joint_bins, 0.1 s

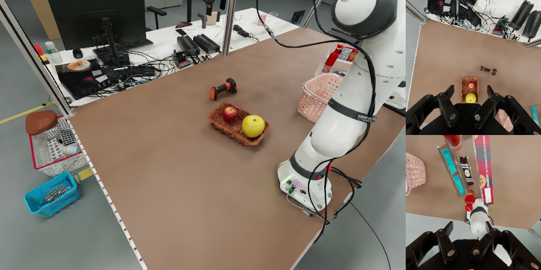R joints 16 -60 6 -157 7 77 5, 126 -450 330, -36 -7 -93, 21 -98 0, 86. L joints 10 5 -11 -83 1 92 -14, 596 535 498, 9 0 -100, 23 -97 2, 88. Camera -45 1149 768, 47 -46 -75, -63 -77 7

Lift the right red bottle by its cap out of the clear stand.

128 129 130 123 129 134 128 173 128 128 128 128 128 128 128 255
